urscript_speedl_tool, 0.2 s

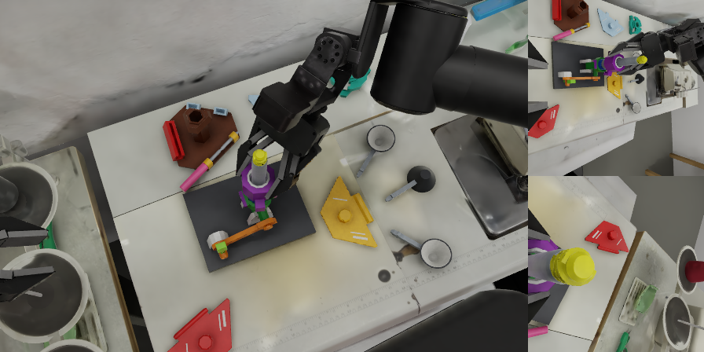R -6 632 228, -47 71 -53, -77 -3 63, 46. L -229 465 87, 68 70 22, 31 0 -95, 32. Camera 799, 0 94 35, 100 0 0

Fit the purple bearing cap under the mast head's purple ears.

speedl(in_tool([-0.011, 0.000, 0.010, 0.00, 0.00, 0.00]), a=5) # right
rq_move(254) # right
speedl(in_tool([0.000, 0.000, 0.000, 0.00, 0.00, 0.00]), a=5) # left
rq_move(175) # left
